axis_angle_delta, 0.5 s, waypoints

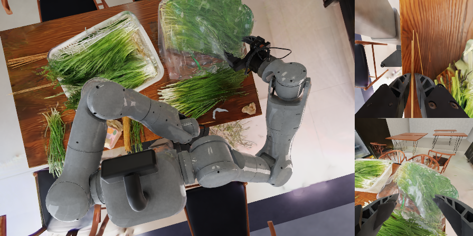R 358 -403 268, 75 31 -58, 39 -92 1, 79. L 99 -147 12, 0 0 -100, 100 1 0, 7. Camera 131 -125 1019, 2 -1 -100, -23 -97 0

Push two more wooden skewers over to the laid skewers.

left position: -0.2 0.1 0.3; rotation: -0.01 1.00 0.06 0.1; gripper: 0.0
